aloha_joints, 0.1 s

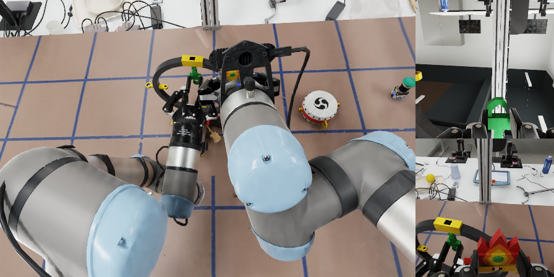R joints 117 -95 118 -167 -107 13, 508 -58 374, 82 9 -57, 10 -99 0, 44. L joints -116 -136 -114 83 107 -177, 579 30 259, 97 -14 19, 15 99 0, 28. Camera 188 -38 806, 40 6 -92, 0 -100 -7
[-2.029, -2.381, -1.988, 1.451, 1.868, -3.084, 0.32, 2.040, -1.659, 2.058, -2.914, -1.868, 0.220, 0.50]

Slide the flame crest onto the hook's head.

[-2.030, -2.369, -1.993, 1.442, 1.868, -3.083, 0.00, 2.039, -1.659, 2.058, -2.914, -1.868, 0.221, 0.05]
